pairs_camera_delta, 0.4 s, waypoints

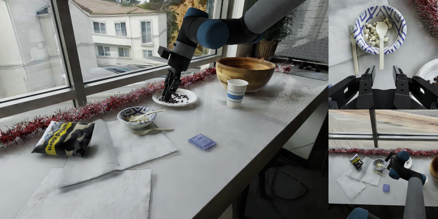R 9 -58 745, -34 87 37, -16 -44 88, 34. Camera 388, 0 -90 -45

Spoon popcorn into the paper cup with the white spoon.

position x=-16 y=+51 z=+15 rotation rx=-0.3 ry=+0.0 rz=-0.1 grip=+1
